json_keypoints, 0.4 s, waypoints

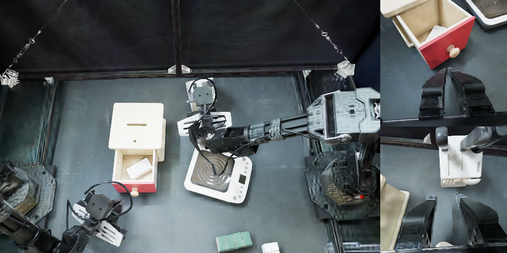R 225 -59 85, 76 12 -64, 15 -99 0, 32. L -37 170 59, 68 -45 -57, -56 -83 -1, 0. Camera -265 -12 972, 45 -2 -89, -4 -100 0
{"right": {"points": [133.9, -73.2, 162.0, 221.3, -33.4, 85.4, 229.3, -85.1, 85.5]}, "left": {"points": [-118.8, 224.4, 127.4, -42.6, 161.6, 58.5, -31.4, 178.1, 58.7]}}

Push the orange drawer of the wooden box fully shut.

{"right": {"points": [147.1, -77.6, 161.4, 234.3, -37.6, 84.8, 242.6, -88.5, 84.9]}, "left": {"points": [-81.3, 220.6, 132.4, -3.4, 159.9, 63.5, 7.4, 176.8, 63.7]}}
